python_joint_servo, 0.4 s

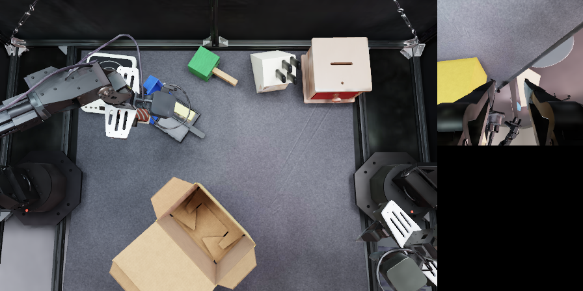R joints 41 -52 44 -5 69 6, -120 -305 230, -28 38 -88, -81 -58 0, 34. L joints 32 -4 18 0 77 39, 178 201 153, -1 0 -100, 99 -10 -1, 35. Camera -3 -1 857, 14 0 -99, 0 -100 0
right.servo_j([0.721, -0.907, 0.763, -0.093, 1.197, 0.100])
right.gripper.move(0.034)
left.servo_j([0.553, -0.073, 0.312, -0.006, 1.336, 0.672])
left.gripper.move(0.035)

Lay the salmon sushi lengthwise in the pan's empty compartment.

left.servo_j([0.467, 0.071, 0.205, -0.009, 1.284, 0.851])
left.gripper.move(0.000)
